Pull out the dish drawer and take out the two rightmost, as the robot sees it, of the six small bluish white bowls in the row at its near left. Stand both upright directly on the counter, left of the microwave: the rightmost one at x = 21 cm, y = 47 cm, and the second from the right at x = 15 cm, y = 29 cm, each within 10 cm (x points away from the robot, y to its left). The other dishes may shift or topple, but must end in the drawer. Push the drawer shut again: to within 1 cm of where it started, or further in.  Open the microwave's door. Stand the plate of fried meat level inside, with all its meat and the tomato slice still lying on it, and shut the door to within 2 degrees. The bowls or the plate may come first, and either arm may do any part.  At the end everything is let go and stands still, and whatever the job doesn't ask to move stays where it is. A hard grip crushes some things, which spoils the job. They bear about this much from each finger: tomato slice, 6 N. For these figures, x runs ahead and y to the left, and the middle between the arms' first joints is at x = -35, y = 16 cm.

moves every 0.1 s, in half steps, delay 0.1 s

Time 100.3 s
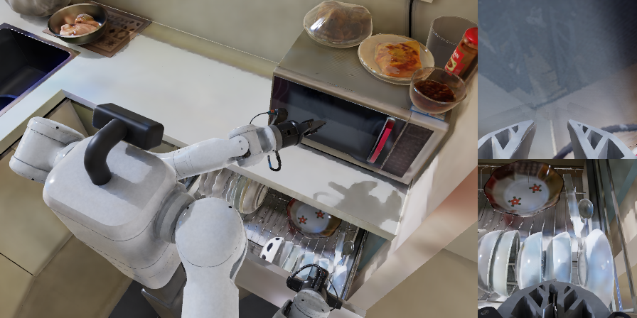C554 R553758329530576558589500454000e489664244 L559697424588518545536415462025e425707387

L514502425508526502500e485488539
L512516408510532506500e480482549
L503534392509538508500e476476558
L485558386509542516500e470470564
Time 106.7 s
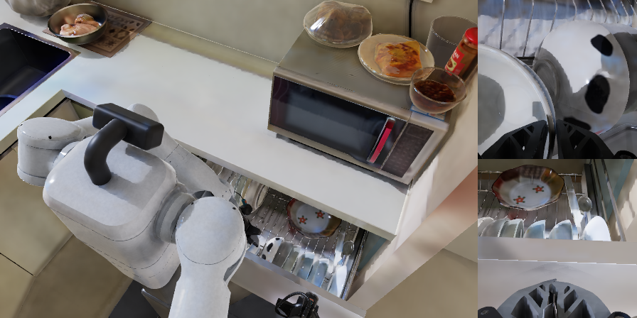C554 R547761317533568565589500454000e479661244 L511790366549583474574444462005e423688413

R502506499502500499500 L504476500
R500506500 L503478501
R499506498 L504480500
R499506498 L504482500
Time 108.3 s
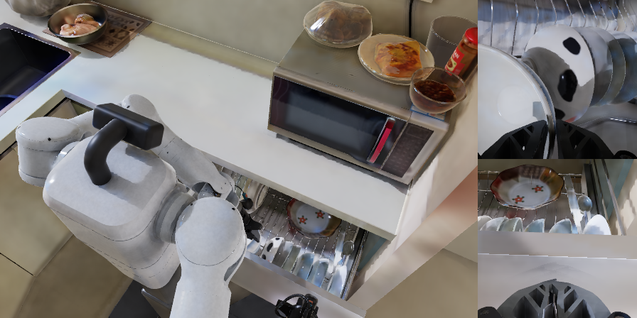C554 R547763317534567566589500454000e480663244 L512780366549583474573444462005e421683417

R500502500 L504490500
L504490500
R500502500 L503490501
L503492501
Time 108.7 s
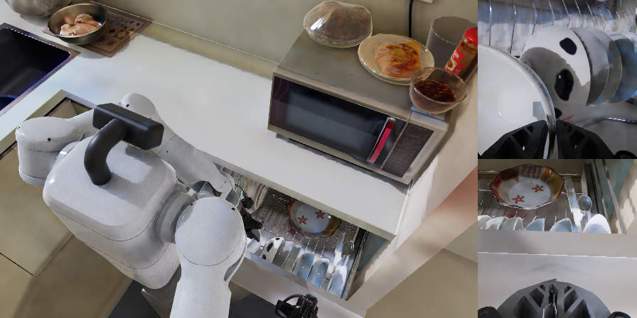C554 R547764317534567566589500454000e480663244 L512779366549583474573444462005e421683418

L503494501
L503496501
L503496501
L503498501
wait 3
L505490501501504497495e502494503
L514466504507514492495e504478511
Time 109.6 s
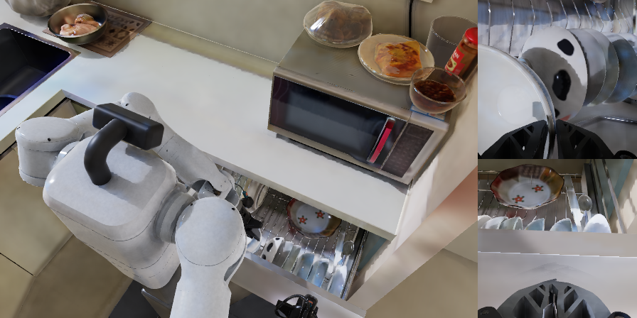C554 R547764317534567566589500454000e480663244 L512778366550583474573444461005e421681418

L526432508512530484495e508452521
L528404509517546477495e511428531
L521386513524558474495e508406534
L501380509531566478495e506388531
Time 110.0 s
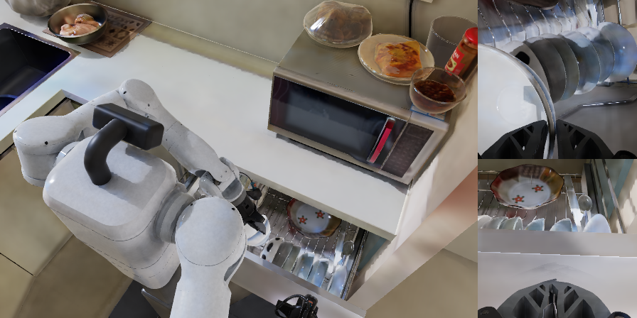C554 R547764317534567566589500454000e480663244 L517763367552579468552441439005e423671422

L478380510536572482495e503374526
L454390517542576489495e496364516
L434404529549574497495e490362503
L420416541553570504495e484364493
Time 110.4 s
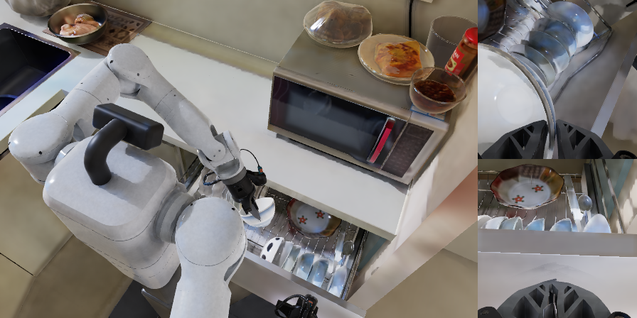C554 R547764317534567566589500454000e480663244 L510740369541584464504459409005e423646427

L412428555554562510495e480370481
L413438566554552513495e477380472
L418444570550542515495e475398468
L431452568543532514495e476418470
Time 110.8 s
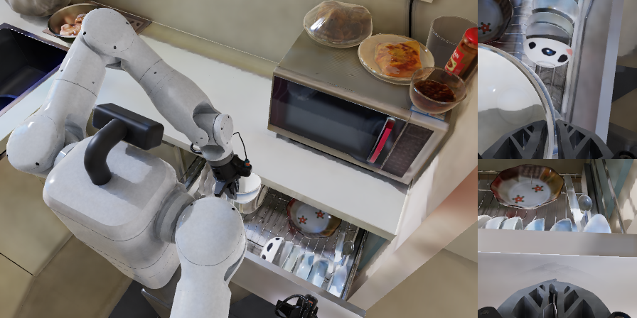C554 R547764317534567566589500454000e480663244 L492726380522596485465493407005e419622423

L449462555535522512495e481440474
L470476536520512507495e488464484
L490490515508504502495e494486494
L497498506
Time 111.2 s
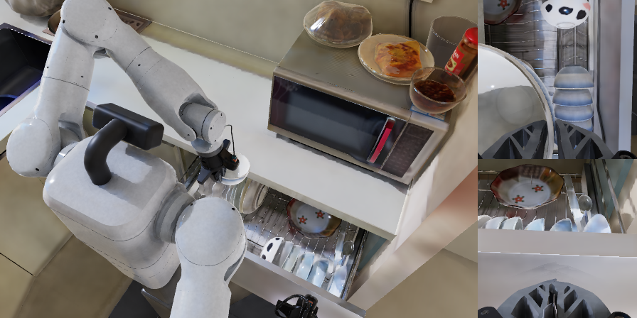C554 R547764317534567566589500454000e480663244 L483719389514599502452508413005e416610419

hold
hold
hold
L503502521502496499495e493502504
L512502581503484498495e478506510
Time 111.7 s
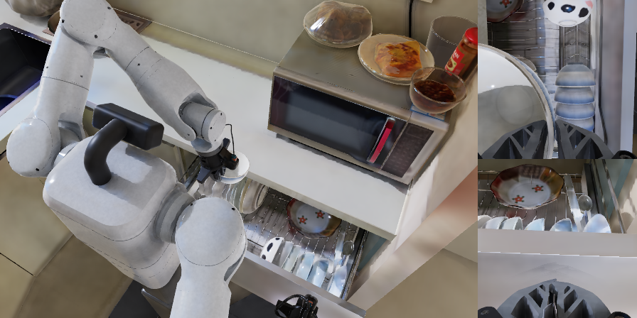C554 R547764317534567566589500454000e480663244 L483719390514599503452509412005e415610419

L509502663505466497495e455510519
L485504735510452497495e437512523
L437506779513444499495e427516521
L380510793515440503495e420520518
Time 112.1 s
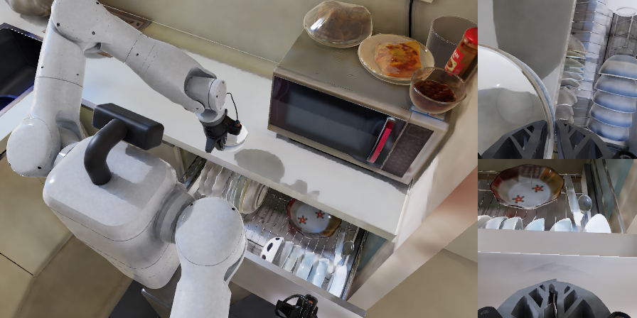C554 R547764317534567566589500454000e480663244 L482719426514598511475515404005e406612422

L331510775515442510495e421522515
L307508729512448514495e432522509
L321508663510458513495e446520506
L380508592505474509495e467512503
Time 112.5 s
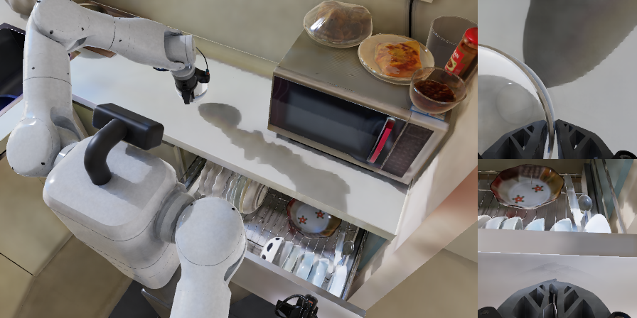C554 R547764317534567566589500454000e480663244 L449721477501597524510524403005e392616425

L448504534500490504495e488506503
L488502507
hold
hold
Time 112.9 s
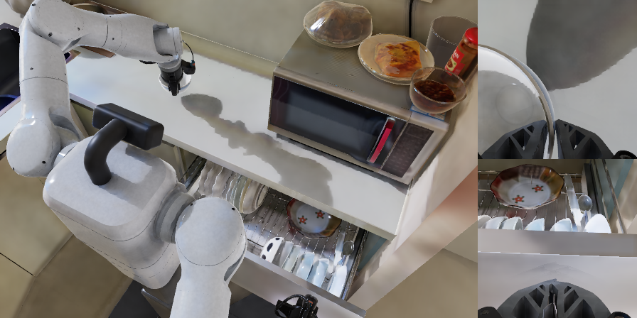C554 R547764317534567566589500454000e480663244 L438721485496597525517525405005e388618425

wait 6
L500512500500502500495
L500524500502504499495
L500530500502506499495
L501524497e521494500
L499518498e527488498
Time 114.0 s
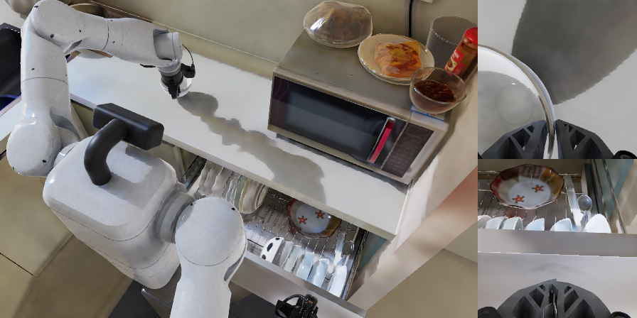C554 R547764317534567566589500454000e480663244 L438726485498597525514526404005e389619426

L497510502
L498504504501500502521
L500502500500500500521
L499502498500500500515
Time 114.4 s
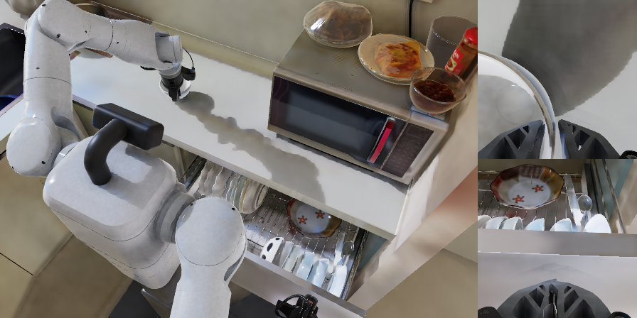C554 R547764317534567566589500454000e480663244 L438728485497597526514526404017e391618426

hold
hold
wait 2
L502490496
L501478495
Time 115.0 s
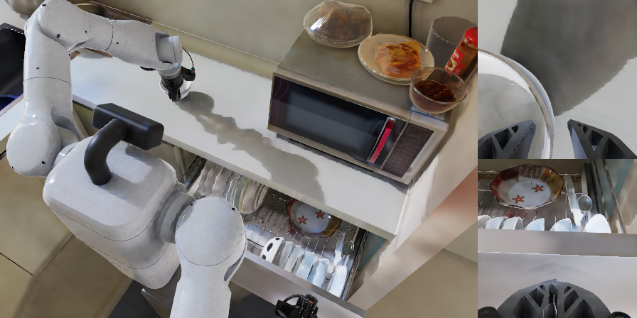C554 R547764317534567566589500454000e480663244 L438728485497597526514526404025e391618425

L500470493
L500468493e510468485
L502468492e515464482
L500468496
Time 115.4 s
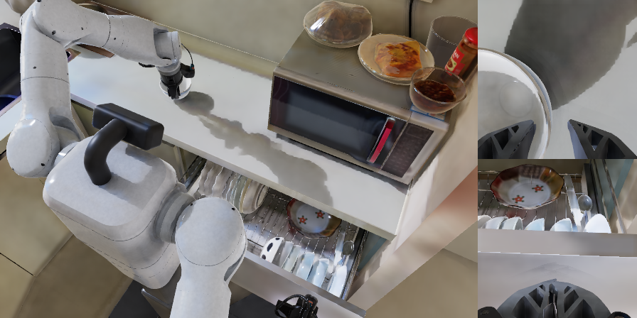C554 R547764317534567566589500454000e480663244 L438723483498597525514526404025e391614423

L499470494
L501476495
L501486497e509484492
L501496497e510490494
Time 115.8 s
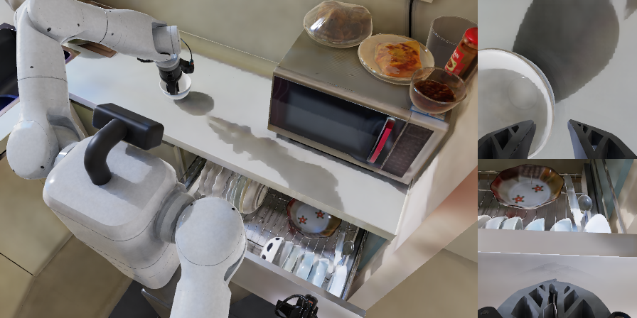C554 R547764317534567566589500454000e480663244 L439718482498597526514526404025e392610421

hold
hold
hold
L524504477497506499500e512494497
L578518416492516493500e533484490
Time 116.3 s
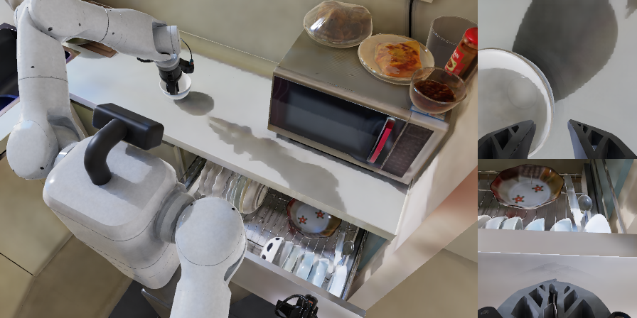C554 R547764317534567566589500454000e480663244 L439718481498597525514526404025e394608420

L627534339484528488500e558474480
L627546279480534489500e574466471
L583550263479528496500e575468466
L532544292481520504500e566474467
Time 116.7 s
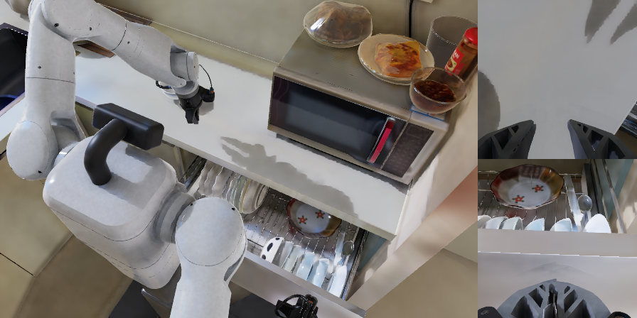C554 R547764317534567566589500454000e480663244 L462725447509599514499514401025e405604416

L505528368489512504500e542484476
L498510448497506502500e516494488
L501500490
hold
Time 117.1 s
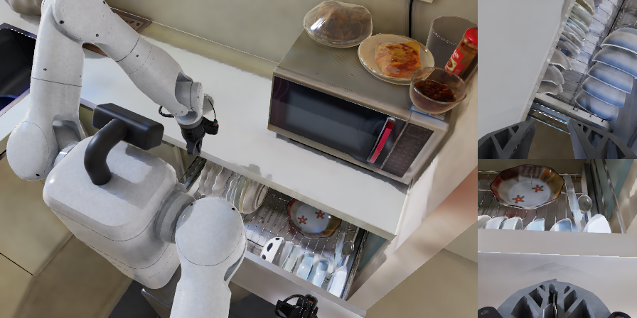C554 R547764317534567566589500454000e480663244 L464730424508600506491507401025e413601412

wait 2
L505506493496498498500e499506505
L516528468483490491500e499524522
L529554437469478483500e494552542
L536572415458466478500e492578558
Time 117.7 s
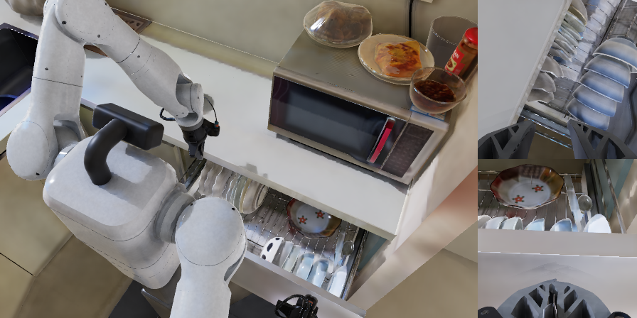C554 R547764317534567566589500454000e480663244 L467733419513599499497499400025e412605415

L539582404450456478500e488600563
L536588406449446479500e482618561
L526592413449436483500e473630553
L511594427451432491500e468634541
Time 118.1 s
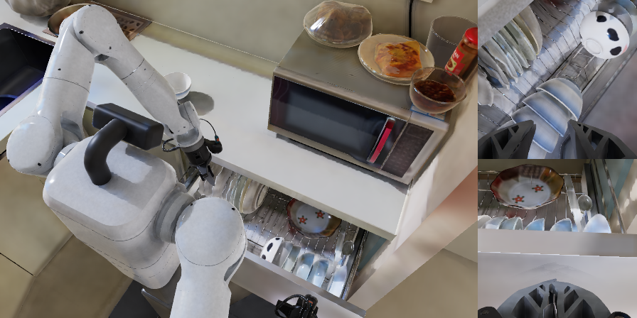C554 R547764317534567566589500454000e480663244 L475749401535590475529464411025e409624426

L493596444458432499500e462628526
L475594457466434506500e461616513
L463586464474444511500e464598505
L462570471481458511500e471574498
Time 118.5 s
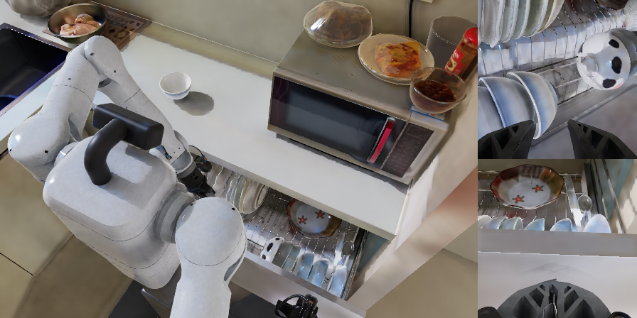C554 R547764317534567566589500454000e480663244 L474768392549583472564444447025e402647432

L474544483488474507500e480546498
L488520491495490503500e490520499
L497504499
hold
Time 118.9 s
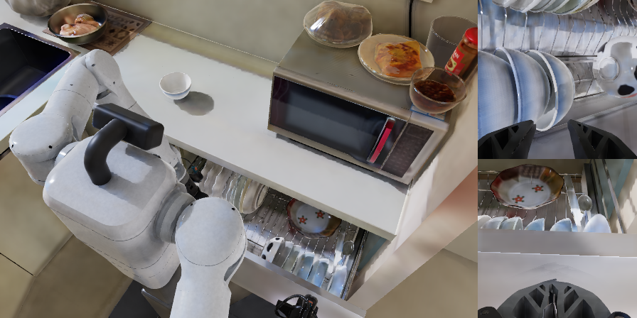C554 R547764317534567566589500454000e480663244 L470775388550583474573444462025e399656431

hold
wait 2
L506510494500500500490
L513520490500500500490
L515524487500500500495
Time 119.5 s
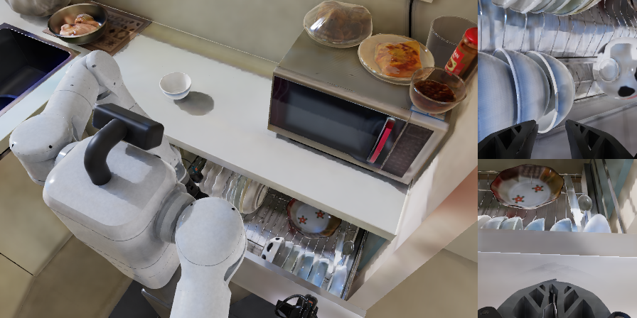C554 R547764317534567566589500454000e480663244 L471776388550583475574444462019e399657431

L516524488
L516524488
L515524489
L511518491
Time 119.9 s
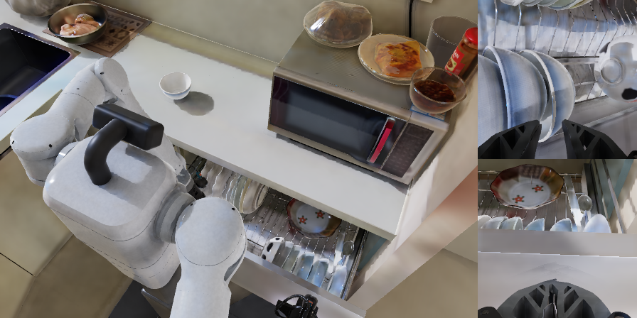C554 R547764317534567566589500454000e480663244 L474781386550583475574444462016e403662430

L511518491
L514522492
L516526491
L512518493
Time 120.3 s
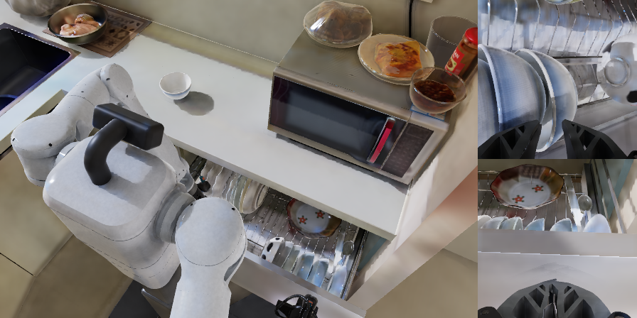C554 R547764317534567566589500454000e480663244 L476785385550583475574444462016e406666429

L515512489
L523510487
L519506489
L517506490
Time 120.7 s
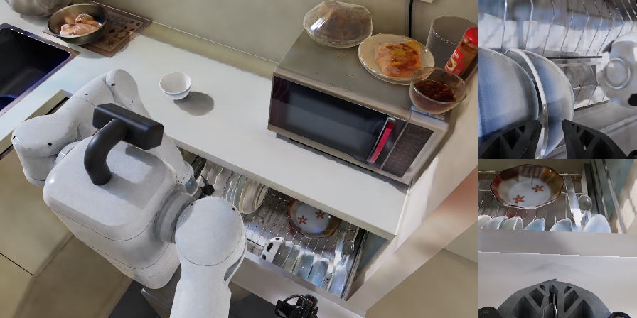C554 R547764317534567566589500454000e480663244 L480787383550583475574444462016e409669428

L521508488
L526508485
L526508485e508522491
L526508485e506522490
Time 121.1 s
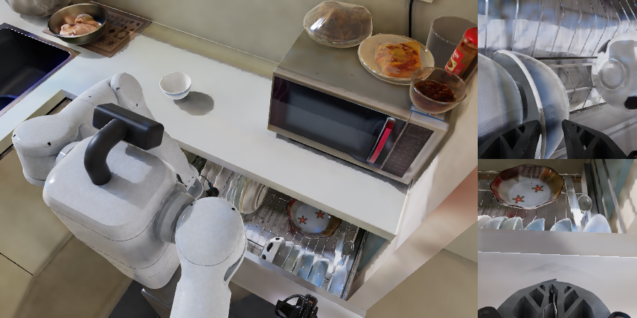C554 R547764317534567566589500454000e480663244 L484789381550583475574444462016e412671426

L527506482
L521506488
L519506489
L523510487
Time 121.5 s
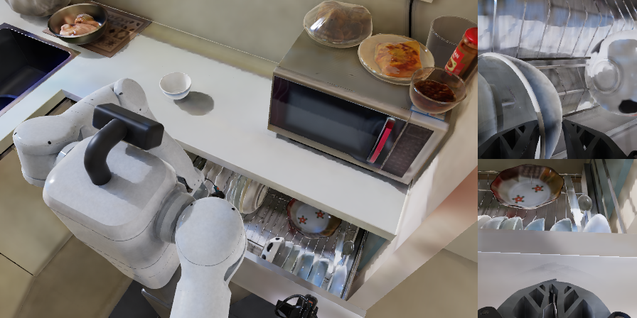C554 R547764317534567566589500454000e480663244 L489790378550583475574444462016e414674424

L525510483
L525510483
L526510485
L526510485e506524487
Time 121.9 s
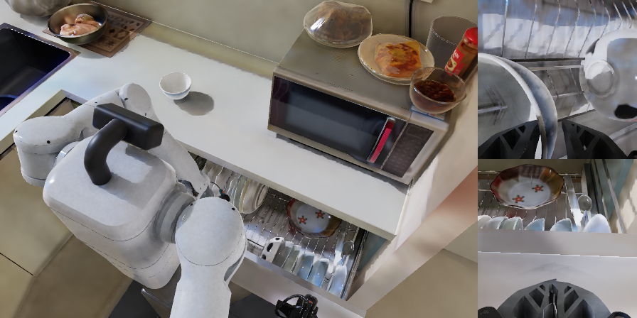C554 R547764317534567566589500454000e480663244 L493792376550583475574444462016e418677422

L524510486e505524485
L522508485
L513504490498502501483
L504502495498502501483
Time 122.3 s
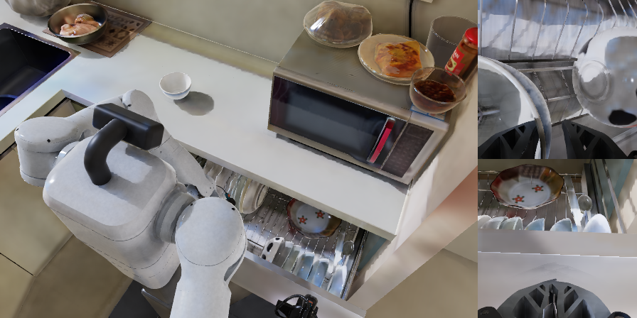C554 R547764317534567566589500454000e480663244 L498793374550583475574444462011e420680420

L504498500500500500494
L502498499500500500494
L502498499500500500494
L511492496
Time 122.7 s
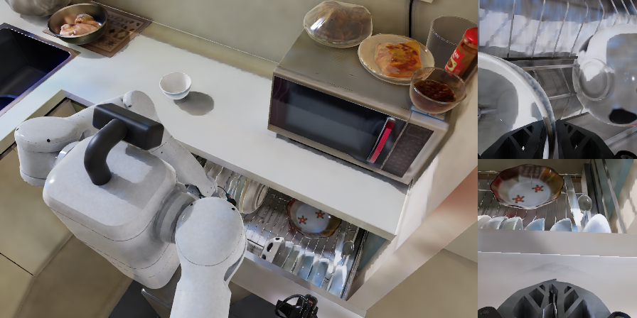C554 R547764317534567566589500454000e480663244 L498794373549583474574444462006e420681419

L518484492
L524478489
L522478490e500502500
L524478489e499504498
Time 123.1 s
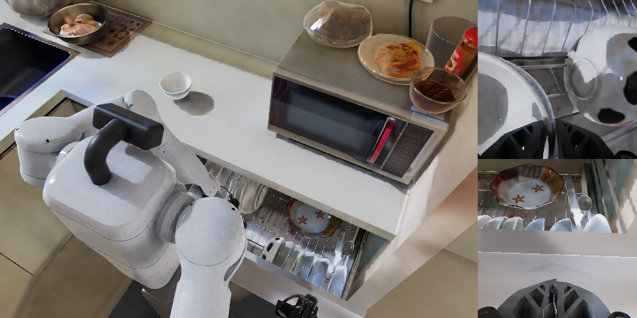C554 R547764317534567566589500454000e480663244 L501791372549583474574445462006e422680419

L516486491
L505482493
L501474495
L504468500
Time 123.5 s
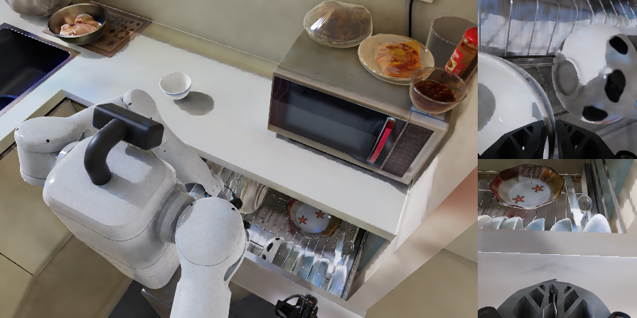C554 R547764317534567566589500454000e480663244 L503787370549583474574445462006e421679419

L504468502
L503468501
L503468501e484492509
L503468501e482494508
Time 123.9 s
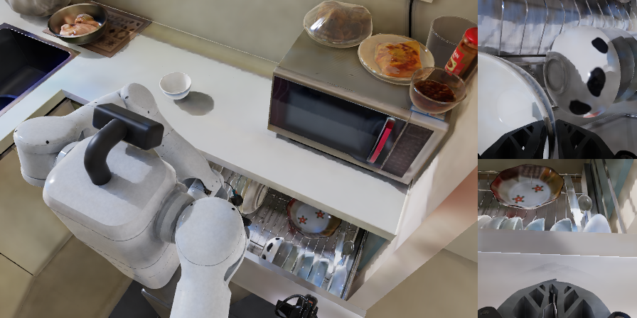C554 R547764317534567566589500454000e480663244 L503781370549583474574445462006e420676422

L503468498
L503480498
L504492502
hold
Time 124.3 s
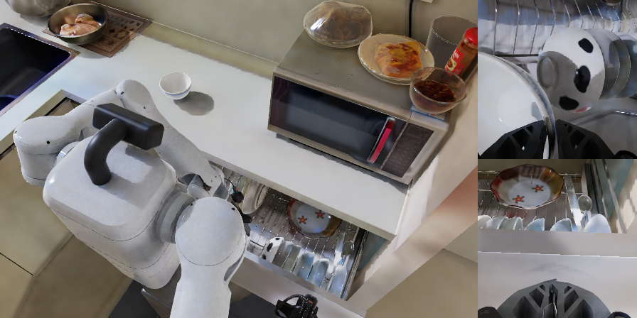C554 R547764317534567566589500454000e480663244 L504777370549583474574444462006e418675423

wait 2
L503492501501502497494e501494502
L514468501506512494494e508478507
L528440500510528490494e518454511
L536412498515540487494e527430515
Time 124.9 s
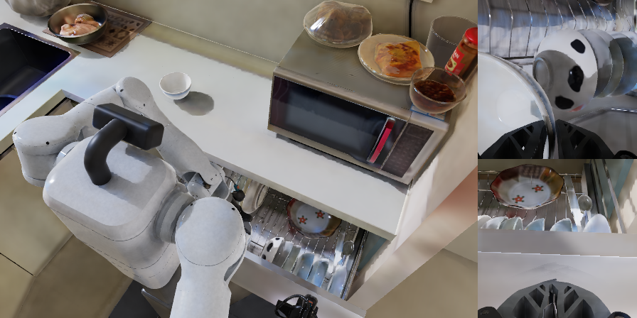C554 R547764317534567566589500454000e480663244 L505773370549583473570444456006e419671424

L533396497523550487494e532408512
L521388497530558487494e534392506
L507388500536564491495e531378498
L488396507544568496495e528370488
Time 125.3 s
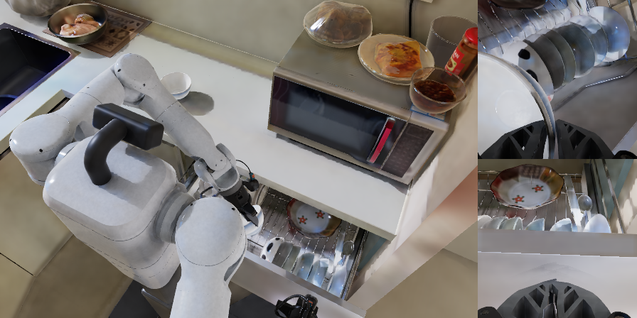C554 R547764317534567566589500454000e480663244 L510752369544584469542449425006e425652425

L475404517550568499495e521366476
L462416531555564503494e515370466
L455428542555558507494e509378456
L453436550555550512494e506390450
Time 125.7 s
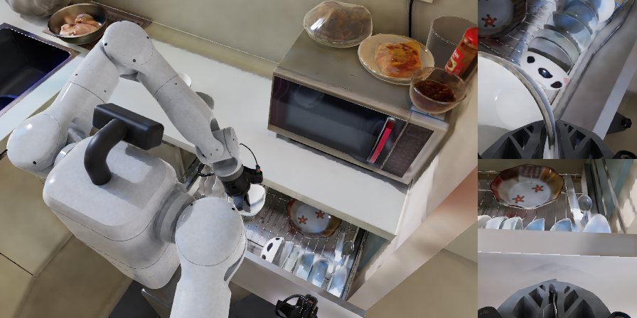C554 R547764317534567566589500454000e480663244 L503734373530594482499482402006e429627420

L459442556553542511494e502406448
L465450552546534508495e498424453
L474462543535524508495e499444462
L484478525522514506494e499468475
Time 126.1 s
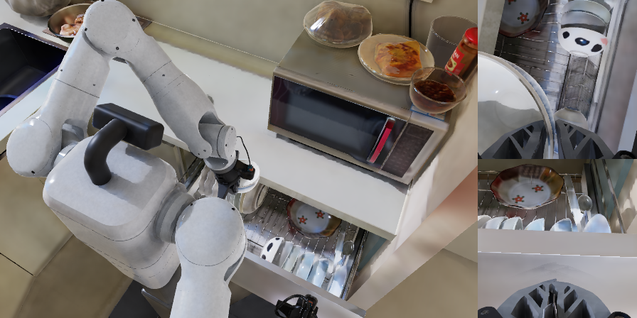C554 R547764317534567566589500454000e480663244 L494723384521597508472514405006e429609412

L495490512510506501494e501488490
hold
hold
hold
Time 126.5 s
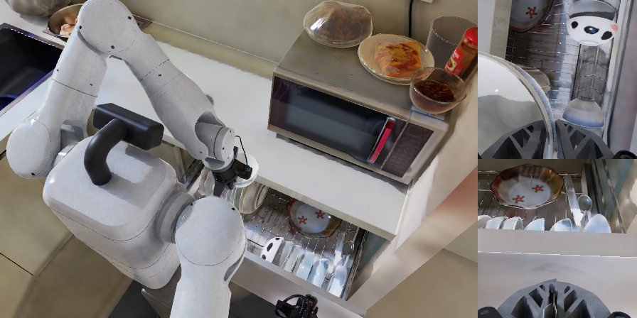C554 R547764317534567566589500454000e480663244 L493721386520597514467520408006e429606410

hold
L504500539501492502495e491502508
L498502637505474504494e468508525
L470504748511454507495e440514544
L413508806513440515495e425520550
L371512780511440519495e429520541
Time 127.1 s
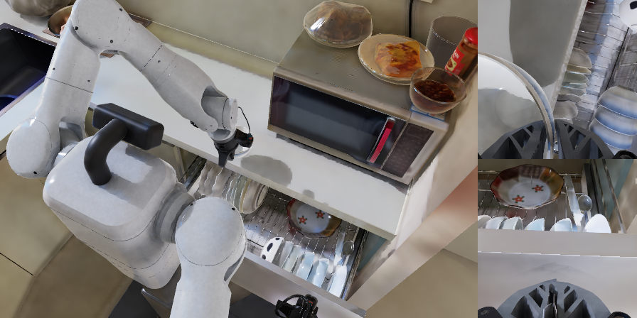C554 R547764317534567566589500454000e480663244 L488721420511597522486524404006e421607414

L386510686508458514495e450516526
L443506574503482505495e478506510
L488504511
hold
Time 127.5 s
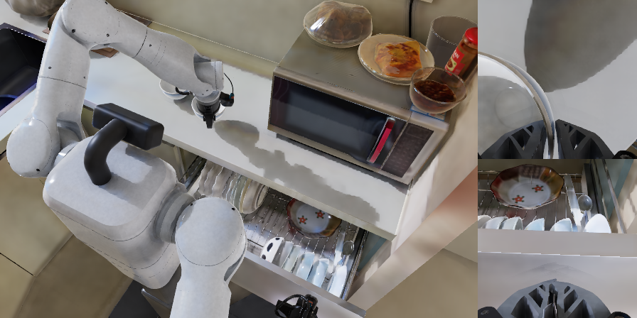C554 R547764317534567566589500454000e480663244 L471722452498596528507528404006e413610419

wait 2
R503502505 L500514500
R506502510 L500526500
R506500515 L499532498e528502493
R504498511 L499524498e531494486
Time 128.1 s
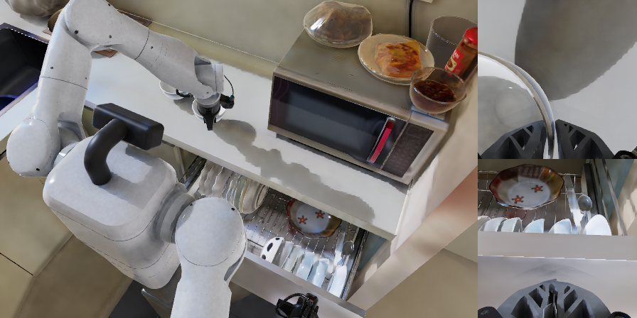C554 R548764318534567566589500454000e480664244 L472726451499596527508527404006e414611420

R506498515503500498500 L495514503
R508500518 L496512505
R511500524503500498500 L499508503498500501521
R513500527503500498500 L500504500498500501521e518492487
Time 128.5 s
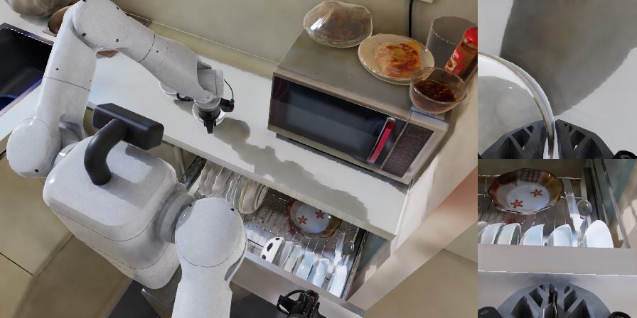C554 R549764321535566566589500454000e481666245 L471729451498596527507527404008e418610418

R517496534505500497500 L500502500500500500514e521486484
R518494538507498496500
R517494537507498496500 L496502500
R517496537505498497500 L498502497
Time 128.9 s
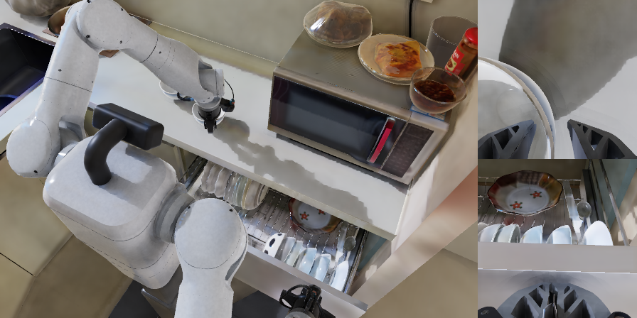C554 R551765325535564568589500454000e483669246 L472729452498596527507527404025e420609416

R518496536505500497500 L499502498
R517494534505500497500 Le515492487
R517494534 L500494496e515486482
R517496534505498497500 L497482499
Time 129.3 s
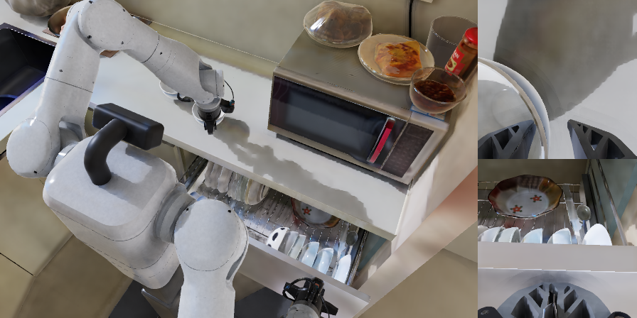C554 R554765331536563569589500454000e485673247 L471729451498596527507527404025e421609416

R516496535507498496500 L500482496
R516496535505500497500 L501482495
R516494535505500497500 L503482494
R517494534 L501480495
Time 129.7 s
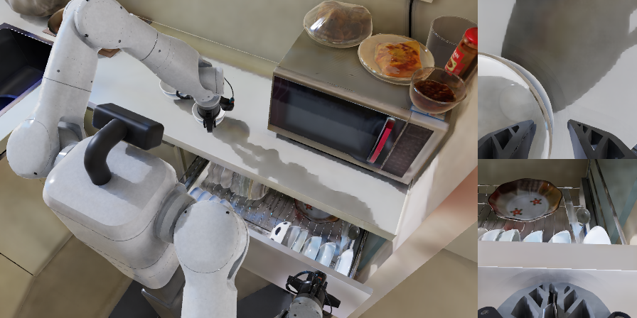C554 R557765336537560571589500454000e487676248 L471726450498596527507528404025e421606414

R517494534505498497500 L501480495e509478479
R517494534505498497500 L501482495e511478475
R517494534505500497500 L499486498
R517494534 L499490498
